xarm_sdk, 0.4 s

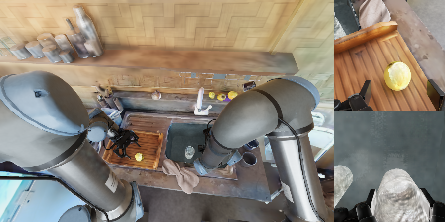R 431 -184 88, 0 1 -100, 6 -100 -1, 61. L 330 252 259, -26 -53 -81, -89 45 0, 76. Camera 74 2 1055, 57 10 -82, 12 -99 -4
right.set_servo_cartesian([430.7, -184.0, 87.9, -179.6, 0.0, 3.2])
right.set_gripper_position(590)
left.set_servo_cartesian([330.3, 252.3, 259.0, -179.7, -36.0, -117.1])
left.set_gripper_position(736)

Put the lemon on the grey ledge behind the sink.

right.set_servo_cartesian([430.5, -184.5, 70.8, -179.7, 0.1, 3.2])
right.set_gripper_position(196)
left.set_servo_cartesian([321.5, 236.0, 234.6, -179.6, -35.9, -117.0])
left.set_gripper_position(738)
